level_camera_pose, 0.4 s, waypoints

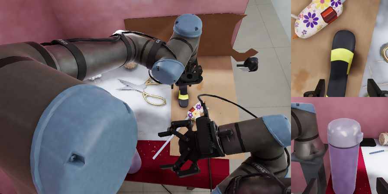R -3 592 150, -93 38 -3, -3 0 100, 88. L 90 706 440, 0 100 -1, -99 0 -11, 67. Camera 753, -7 87 48, 100 7 0
R499648287407538497497500600088 L522676360500600499401500489067

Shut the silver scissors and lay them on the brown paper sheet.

R499648287407538497497500600087 L513674360500600500417500444087
